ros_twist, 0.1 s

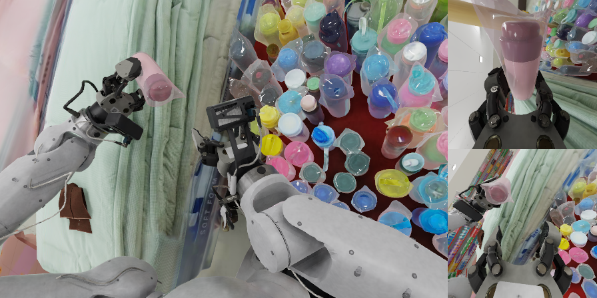R 386 187 519, 43 87 -25, 62 -48 -62, 83. L 440 375 546, 89 -44 -16, -23 -12 -97, 52. Camera 359 -92 977, -1 47 -88, 37 -82 -44

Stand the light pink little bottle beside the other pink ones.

right_twist: {linear: {x: 0.012, y: 0.089, z: 0.046}, angular: {x: 0.22, y: 0.14, z: -0.05}}
right_gripper: {position: 0.081}
left_twist: {linear: {x: 0.008, y: -0.060, z: -0.038}, angular: {x: 0.01, y: -0.16, z: -0.02}}
left_gripper: {position: 0.036}
